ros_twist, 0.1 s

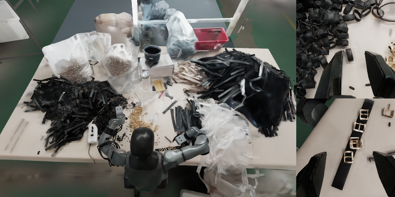R 147 -209 71, -36 54 -76, 85 53 -2, 59. L 358 214 48, 60 16 -78, 27 -96 1, 27. Camera -153 -23 1159, 52 3 -85, 6 -100 1

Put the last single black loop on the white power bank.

right_twist: {linear: {x: 0.000, y: 0.000, z: 0.000}, angular: {x: 0.00, y: 0.00, z: 0.00}}
right_gripper: {position: 0.060}
left_twist: {linear: {x: -0.005, y: -0.015, z: -0.042}, angular: {x: -0.06, y: 0.04, z: -0.05}}
left_gripper: {position: 0.026}
